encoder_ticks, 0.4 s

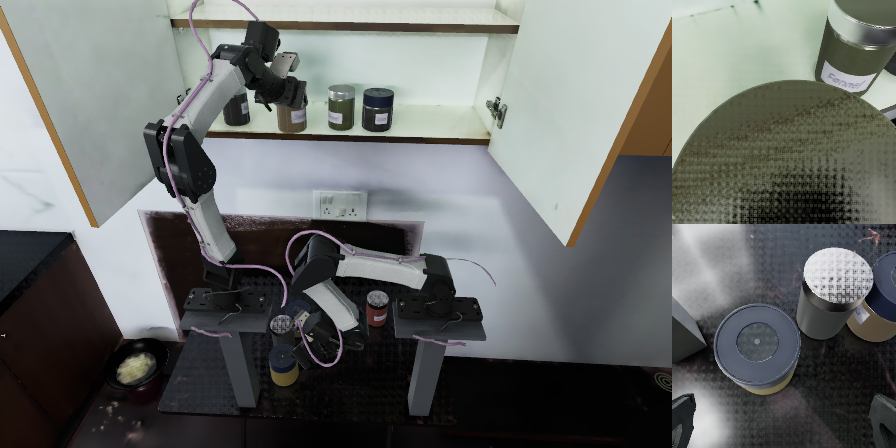R joints 91 169 45 76 25 22, 63 89 187, 41 62 -67, 85 -53 3, 89. L joints -22 80 105 -60 -1 -1, 343 124 822, 77 -30 -57, -36 -93 1, 77. Camera -650 -41 1141, 81 4 -58, 5 -100 0
3085,3966,2565,2908,2331,2303,89,1797,2962,3248,1362,2039,2038,77

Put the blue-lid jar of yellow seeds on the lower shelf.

3085,4151,2708,3031,2287,2249,90,1796,3136,3396,1423,1966,1993,37
